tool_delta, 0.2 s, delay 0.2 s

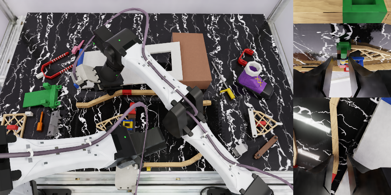R -126 682 372, -47 86 -18, -43 -5 90, 23. L -39 689 197, 1 97 26, -100 1 1, 27. Camera 724, 1 89 45, 100 -1 0

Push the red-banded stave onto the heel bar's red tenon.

R504493516502501500499 L504506509498501501501
